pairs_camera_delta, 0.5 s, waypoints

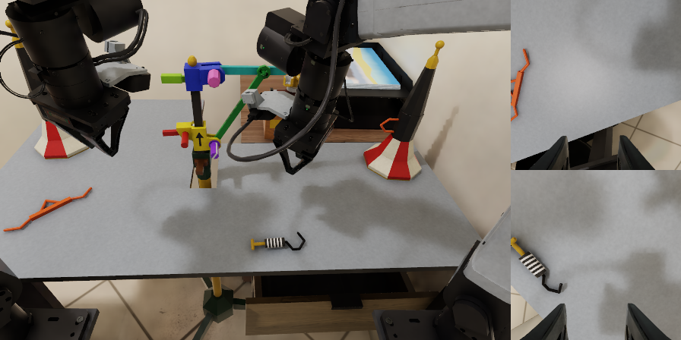R 69 -17 522, -12 66 75, 50 -61 61, 39. L -224 -40 446, -8 61 79, 91 37 -20, 33. Camera 465, 3 -75 -66

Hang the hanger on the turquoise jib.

R: position x=-54 y=+58 z=-22 rotation rx=-9.2 ry=-1.8 rz=-35.9 grip=+1 | L: position x=-158 y=+41 z=+63 rotation rx=-0.7 ry=+23.4 rz=+1.3 grip=+1
